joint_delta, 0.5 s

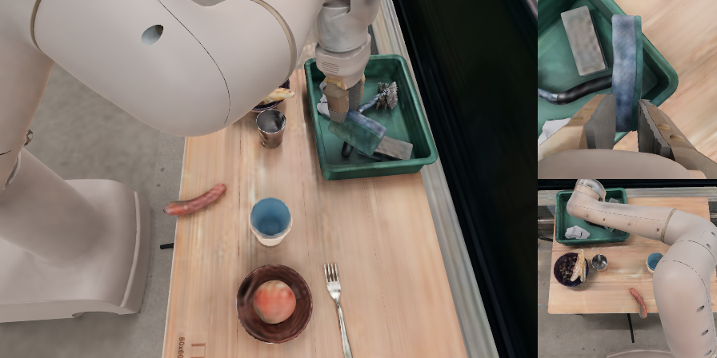R joints 23 44 37 68 -42 79 -75, 693 110 165, 20 -18 -96, -66 -76 0, 20. Camera 502 -329 754, 4 45 -89, 100 -7 0

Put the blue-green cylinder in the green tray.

R535570466403482471336480
